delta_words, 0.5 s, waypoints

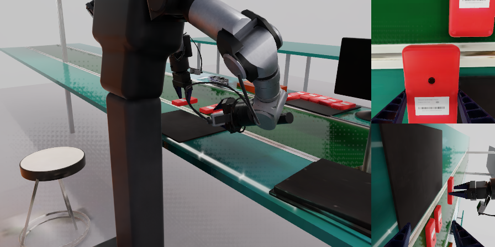R 116 374 1193, -55 34 76, -21 -94 27, 50. L -2 414 1580, 18 98 13, 58 0 -81, 61. Camera 474, 0 32 95, 100 0 0

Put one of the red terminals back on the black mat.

R right 0 tipaway 0 open 1 L left 56 up 4 near 81 close 41
